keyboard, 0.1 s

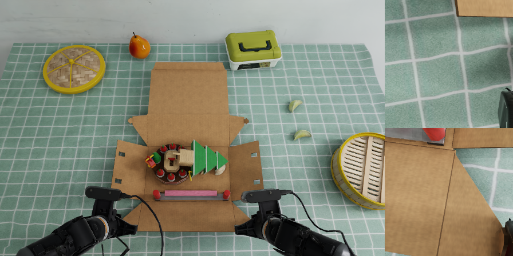R 169 797 150, -9 94 32, 99 5 13, 0. L -195 799 152, 11 94 31, 99 -6 -16, 0. Camera 851, 0 88 47, 100 0 0

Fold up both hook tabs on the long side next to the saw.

-
